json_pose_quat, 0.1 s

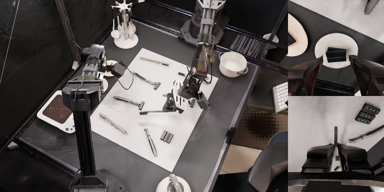R -52 61 75, 33 32 -89, -40 90 18, 3. L 287 57 27, 18 7 -98, -39 92 0, 54. Camera -244 589 989, 27 -49 -83, -88 -48 0
{"right": {"position": [-0.052, 0.061, 0.075], "rotation": [0.197, -0.182, 0.954, 0.132], "gripper": 0.003}, "left": {"position": [0.287, 0.057, 0.027], "rotation": [0.094, -0.199, 0.975, 0.017], "gripper": 0.054}}

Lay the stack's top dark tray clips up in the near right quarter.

{"right": {"position": [-0.066, 0.068, 0.064], "rotation": [0.228, -0.276, 0.926, 0.119], "gripper": 0.000}, "left": {"gripper": 0.055}}
